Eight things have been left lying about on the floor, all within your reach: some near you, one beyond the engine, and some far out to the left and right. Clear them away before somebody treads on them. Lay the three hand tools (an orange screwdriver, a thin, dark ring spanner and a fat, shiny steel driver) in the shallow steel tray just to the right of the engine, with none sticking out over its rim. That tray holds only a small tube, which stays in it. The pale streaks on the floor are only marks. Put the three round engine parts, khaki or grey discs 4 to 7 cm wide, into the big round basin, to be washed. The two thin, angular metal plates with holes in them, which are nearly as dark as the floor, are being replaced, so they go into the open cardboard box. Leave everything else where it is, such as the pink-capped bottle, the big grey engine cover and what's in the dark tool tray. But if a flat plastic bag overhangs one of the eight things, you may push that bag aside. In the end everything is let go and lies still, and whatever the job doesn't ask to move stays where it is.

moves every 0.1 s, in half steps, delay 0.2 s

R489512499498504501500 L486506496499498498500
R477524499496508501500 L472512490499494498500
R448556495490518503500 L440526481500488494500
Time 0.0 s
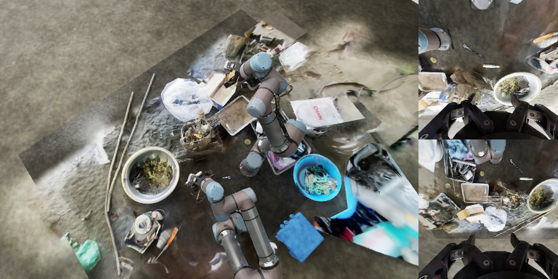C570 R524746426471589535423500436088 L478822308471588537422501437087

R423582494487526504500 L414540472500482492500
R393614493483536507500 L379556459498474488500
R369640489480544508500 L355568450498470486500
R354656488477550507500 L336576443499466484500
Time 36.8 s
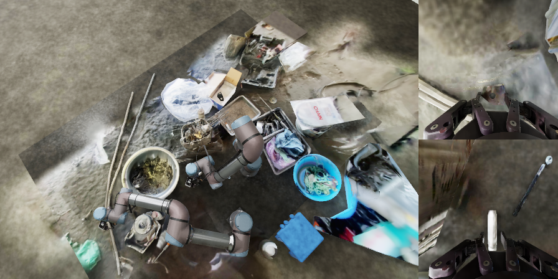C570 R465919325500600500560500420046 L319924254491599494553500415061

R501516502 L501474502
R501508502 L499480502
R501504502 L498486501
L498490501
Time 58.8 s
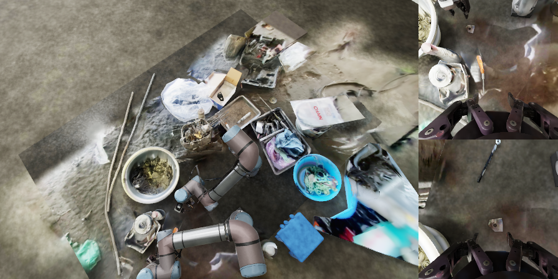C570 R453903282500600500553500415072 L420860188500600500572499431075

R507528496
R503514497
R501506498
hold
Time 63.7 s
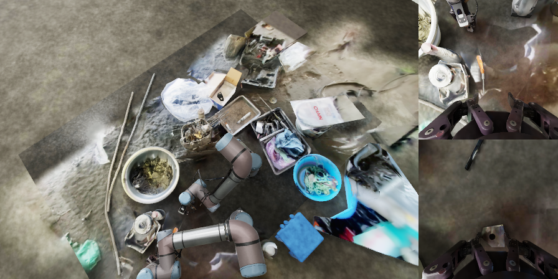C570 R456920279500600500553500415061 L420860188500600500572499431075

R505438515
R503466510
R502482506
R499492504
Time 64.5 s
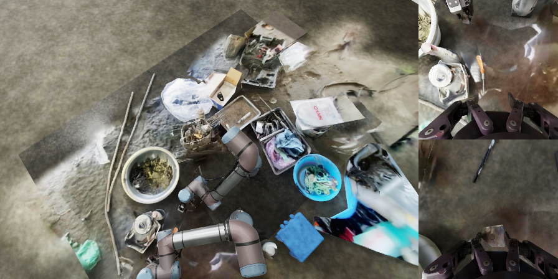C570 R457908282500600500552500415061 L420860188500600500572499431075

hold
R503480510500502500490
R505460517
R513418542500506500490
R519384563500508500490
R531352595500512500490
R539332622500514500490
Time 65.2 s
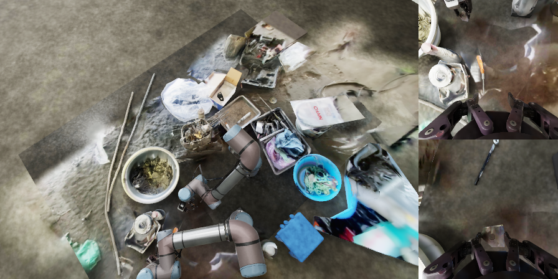C570 R457903284500600500552500414061 L420860188500600500572499431075

R547326649500518500490
R554324665500520500490
R559332681500522500490
R562340692500522500490
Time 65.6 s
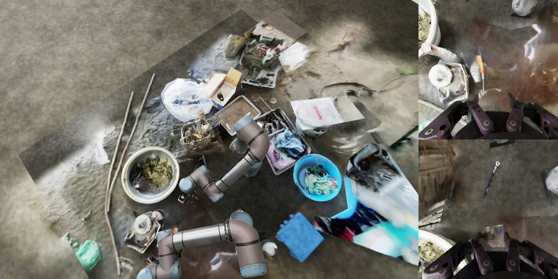C570 R461884298500600500547500412061 L420860188500600500572499431075

R565352702500524500490
R569360707500524500490
R571372713500526500490
R572382718500526500490
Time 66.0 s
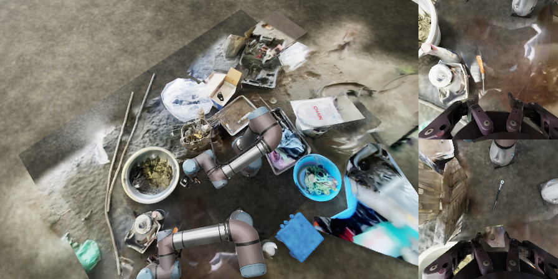C570 R468864320500600500538500408061 L420860188500600500572499431075

R574394724500528500490
R575406728500530500490
R577422734500532500490
R580436737500534500490
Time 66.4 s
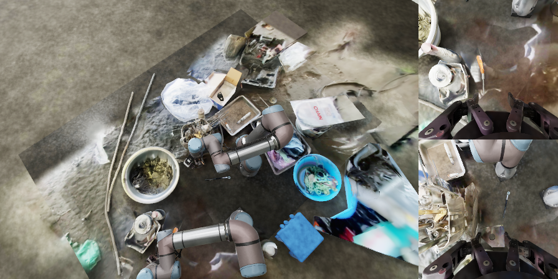C570 R476850347500600500528500404061 L420860188500600500572499431075

R581454741500536500490
R582466743500536500490
R582476745500538500490
R581484745500538500490
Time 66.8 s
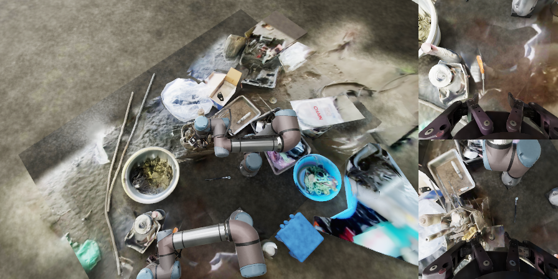C570 R484842371500600500516500401061 L420860188500600500572499431075

R581492747500538500490
R581498747500538500490
R579512748500536500490
R581524747500536500490
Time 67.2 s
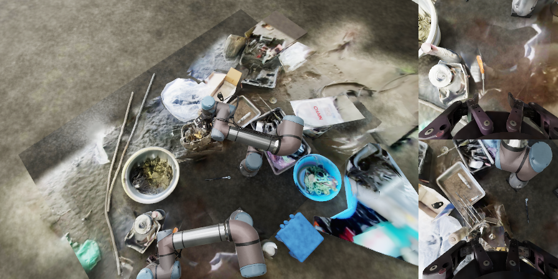C570 R494839405500600500498500400061 L420860188500600500572499431075

R581542745500534500490
R579558741500534500490
R576576738500532500490
R575588734500530500490
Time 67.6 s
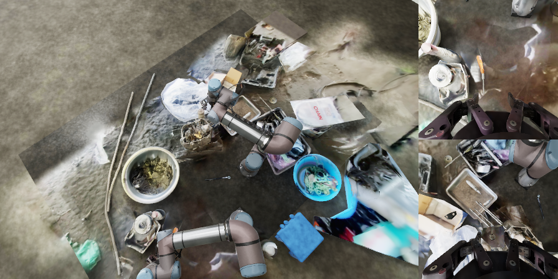C570 R503841434500600500483500401061 L420860188500600500572499431075

R574604730500528500490
R572614725500528500490
R570628717500526500490
R568640711500524500490
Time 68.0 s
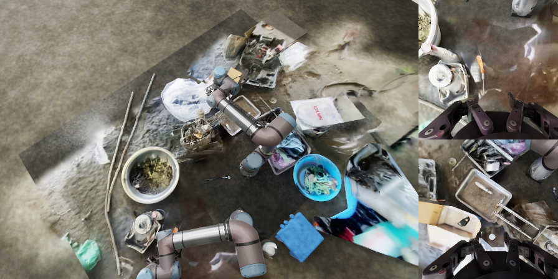C570 R512851462500600500471500404061 L420860188500600500572499431075

R565656700500522500490
R562670690500522500490
R556688671500520500490
R549702654500518500490
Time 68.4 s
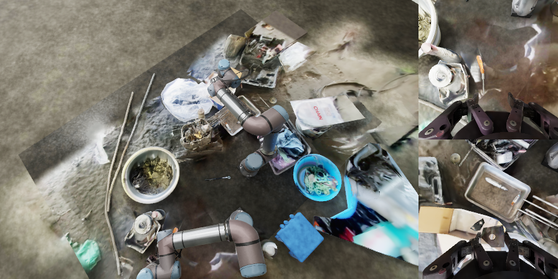C570 R520867488500600500461500408061 L420860188500600500572499431075

R540704624500514500490
R531700595500510500490
R522668564500508500490
R514638540
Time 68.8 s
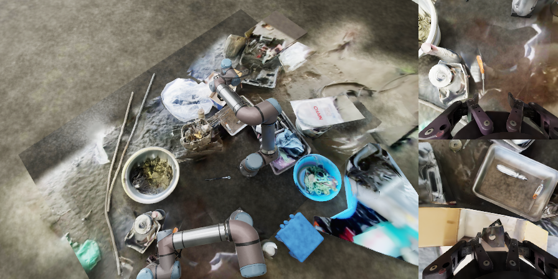C570 R526889507500600500454500411061 L420860188500600500572499431075

R508602520
R505578509
R503552503
R501534502
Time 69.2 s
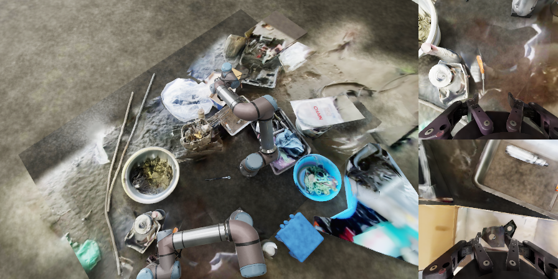C570 R528905513499600500452500412061 L420860188500600500572499431075

R502520499499500498514
R502512499499500498514
R501508498499500498514
R499508498500500500514
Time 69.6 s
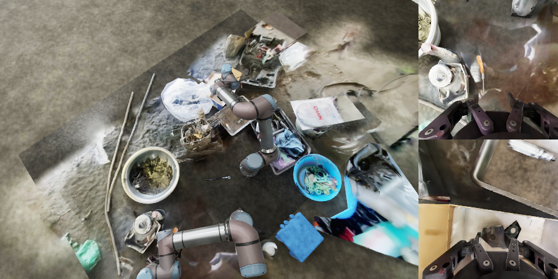C570 R528911514499600500452500413061 L420860188500600500572499431075

R499506498500500500508
R498504499
hold
hold
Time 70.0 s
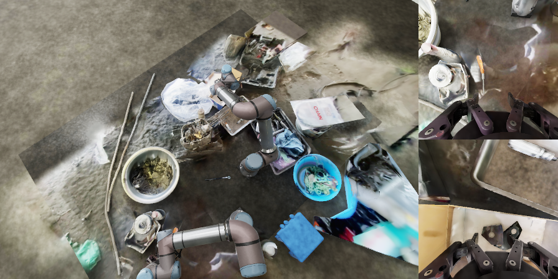C570 R528912514500600500451500413075 L420860188500600500572499431075

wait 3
R502476499
R502454499
R515410495
R527370492
R563356479
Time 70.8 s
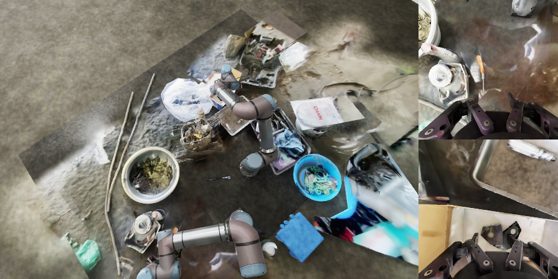C570 R528910513500600500452500413075 L420860188500600500572499431075

R595354467
R635382451
R666410439
R690452432500498500500
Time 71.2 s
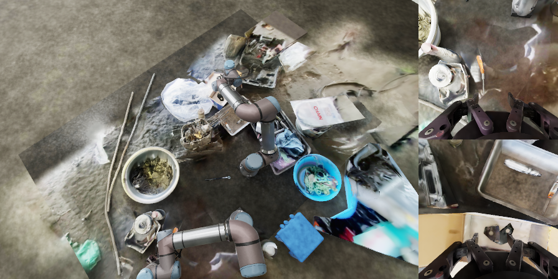C570 R534895511500600500452500412075 L420860188500600500572499431075

R704480428
R711504430500498500504
R714520433
R719520442500498500506
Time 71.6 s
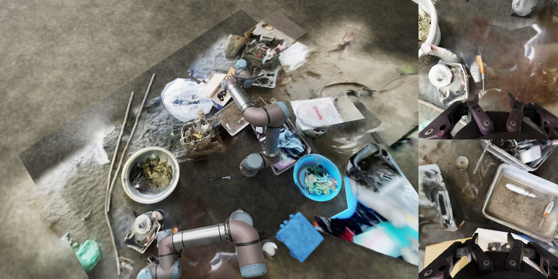C570 R552888505500600500452500412075 L420860188500600500572499431075

R721518450500496500506
R723508472500496500505
R725500490
R726510507502496499505
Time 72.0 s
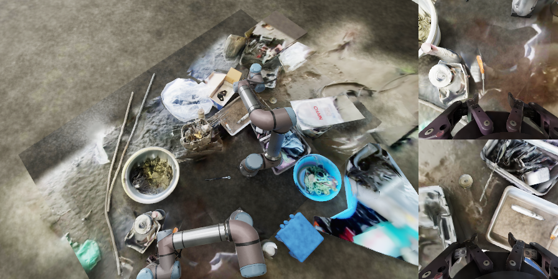C570 R581890497500600500453499412079 L420860188500600500572499431075

R725524518
R719548519
R715568520
R695590516
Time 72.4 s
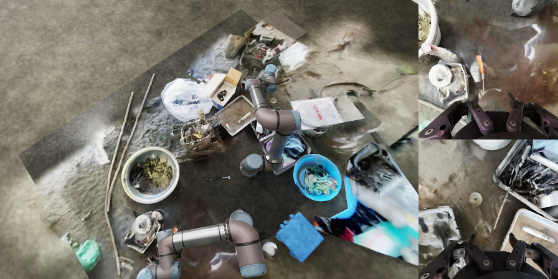C570 R607891497500600500454500411083 L420860188500600500572499431075

R676606514500498500500
R632604508
R595598505
R559570503
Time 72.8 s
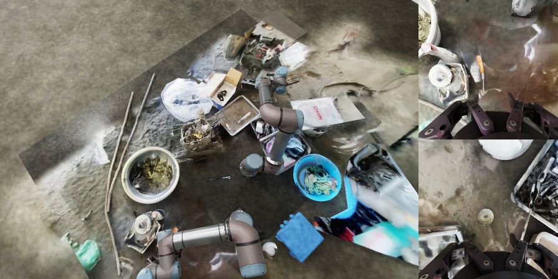C570 R631901499500600500455500411085 L420860188500600500572499431075

R534546502
R519524501
R511510501
R506504500
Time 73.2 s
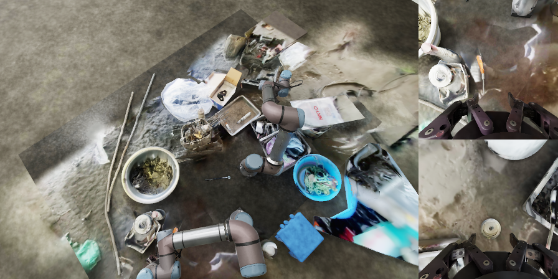C570 R639911499500600500456500410085 L420860188500600500572499431075

hold
hold
hold
hold
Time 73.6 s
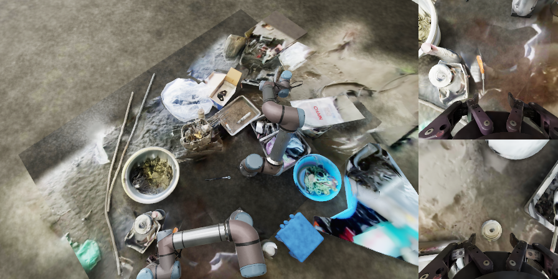C570 R640912499500600500456500410085 L420860188500600500572499431075

hold
R498518501
R499540502
R499562502
R498582501
R498576501
R498566499
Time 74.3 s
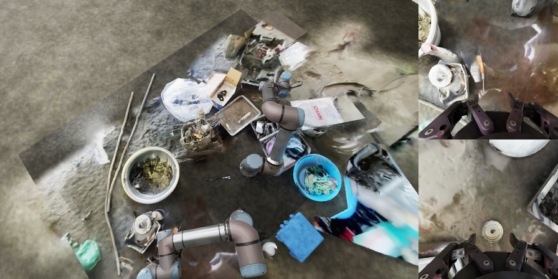C570 R641915500500600500455500410085 L420860188500600500572499431075

R498550499
R498538499
R498524499
R498516499
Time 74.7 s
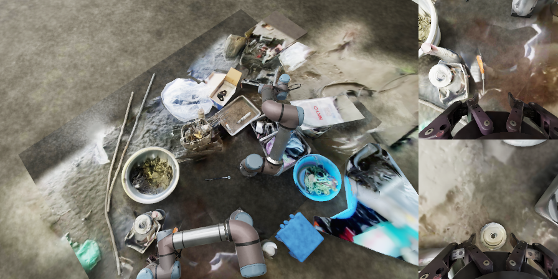C570 R641923500500600500455500410085 L420860188500600500572499431075

R498510499
R498506499
R498504499
R498504499
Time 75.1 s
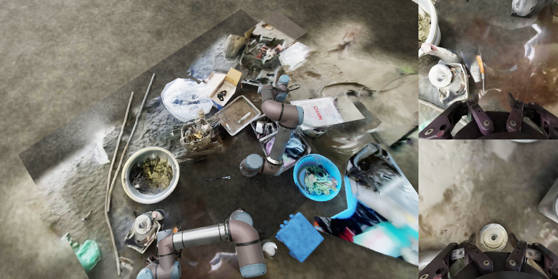C570 R641925500500600500455500410085 L420860188500600500572499431075

hold
hold
hold
hold
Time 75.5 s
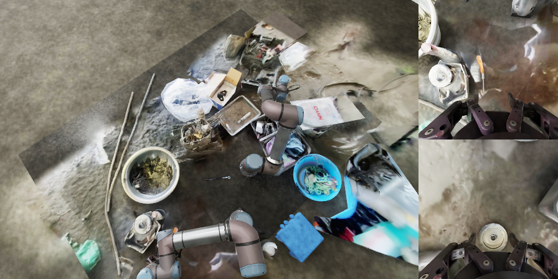C570 R640926500500600500455500410085 L420860188500600500572499431075

hold
R500498500500500500495
R502498499500500500495
R500498500500500500490
R500498500500500500490
R500498500500500500489
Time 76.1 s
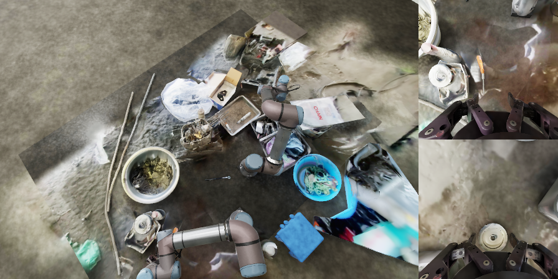C570 R640926500500600500455500410083 L420860188500600500572499431075

R502498499500500500490
R500496500500500500487
R500494500500500500489
R500494500500500500490
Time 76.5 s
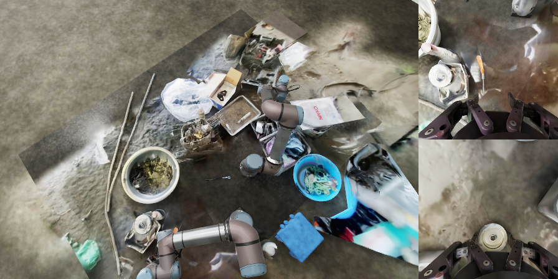C570 R640926500500600500455500410074 L420860188500600500572499431075

R501496502500500500490
R500472500502500499490
R500450500
R491404484
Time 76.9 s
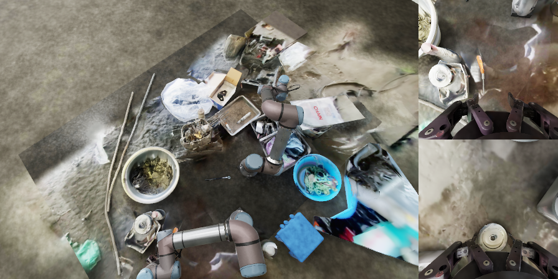C570 R640926499500600500455499410074 L420860188500600500572499431075

R483364472
R464340442
R448330418
R442352407
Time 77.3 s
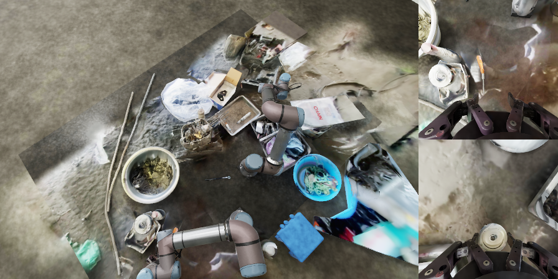C570 R640916498500600500455500410074 L420860188500600500572499431075

R441376403
R455418426
R470450450
R483476472
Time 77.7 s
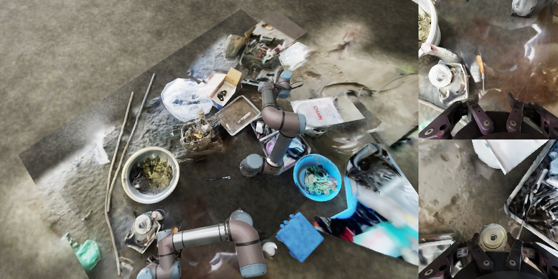C570 R633897488500600500455500410074 L420860188500600500572499431075

R492490486
R496496493
R497498497
hold
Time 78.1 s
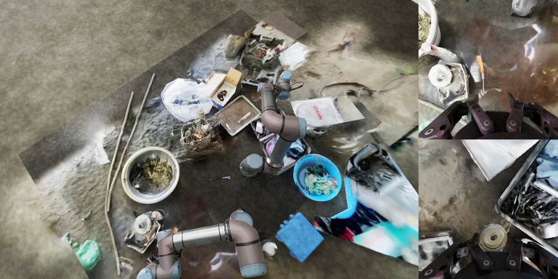C570 R631893484500600500455500410073 L420860188500600500572499431075

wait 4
R488490483
R479478465
R453458427
R432442391
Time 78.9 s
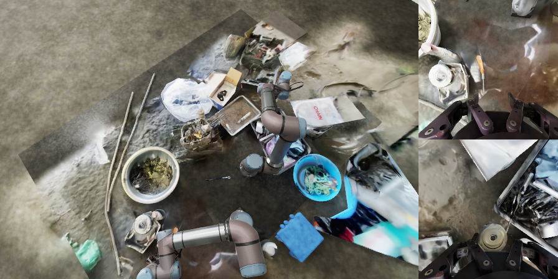C570 R630892483500600500455500410073 L420860188500600500572499431075

R405434353
R385430326
R369438308
R359444296
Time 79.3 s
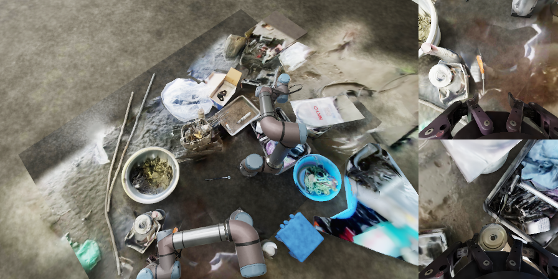C570 R622886471500600500455500410073 L420860188500600500572499431075

R351454292
R345462292
R337470294
R332478298
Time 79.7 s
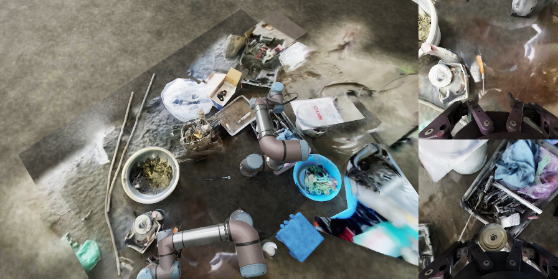C570 R605878448500600500455500410073 L420860188500600500572499431075

R324484307501500502490
R316490313
R309494324
R302496330
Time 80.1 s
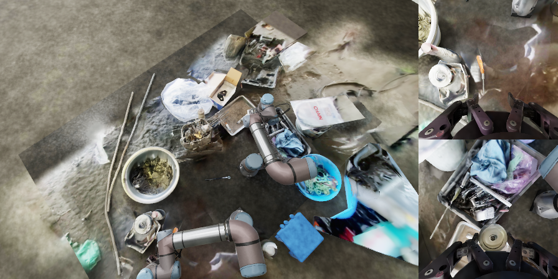C570 R587874427500600501455500410073 L420860188500600500572499431075

R296498338
R292496344499500502490
R289494349
R285490350
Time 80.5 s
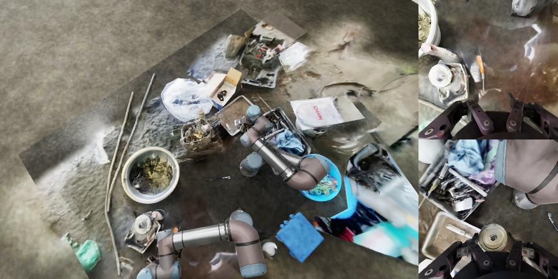C570 R560873404499600501455500410073 L420860188500600500572499431075

R283488350
R281484351
R278482352
R276482353
